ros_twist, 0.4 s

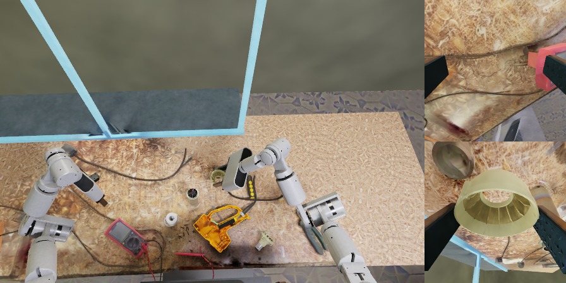R 498 -58 137, 15 48 -86, -95 32 1, 66. L 417 422 189, -5 -3 -100, -63 -78 5, 94. Camera 36 -11 1274, 49 -2 -87, -4 -100 0

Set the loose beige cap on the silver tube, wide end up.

right_twist: {linear: {x: -0.105, y: 0.143, z: 0.151}, angular: {x: -0.02, y: -0.02, z: 0.21}}
right_gripper: {position: 0.055}
left_twist: {linear: {x: 0.000, y: 0.000, z: 0.000}, angular: {x: 0.00, y: 0.00, z: 0.00}}
left_gripper: {position: 0.094}
